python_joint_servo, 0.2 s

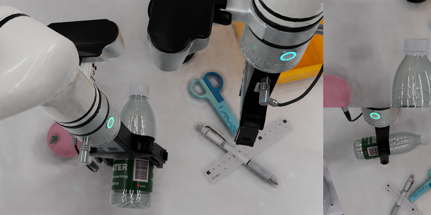R joints 69 104 -100 -86 -121 -120 172, 307 -82 225, -1 0 -100, 96 -29 -1, 53. L joints -49 -108 117 69 124 79 -212, 326 51 58, -2 -25 -97, -22 -94 25, 59. Camera 83 45 761, 41 -6 -91, -14 -99 0
right.servo_j([1.207, 1.813, -1.749, -1.507, -2.104, -2.097, 3.006])
right.gripper.move(0.053)
left.servo_j([-0.862, -1.890, 2.046, 1.204, 2.157, 1.378, -3.703])
left.gripper.move(0.059)

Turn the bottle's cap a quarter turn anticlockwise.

right.servo_j([1.259, 1.786, -1.793, -1.480, -2.046, -2.056, 3.046])
left.servo_j([-0.683, -1.821, 2.094, 1.530, 2.263, 1.341, -3.765])
left.gripper.move(0.031)
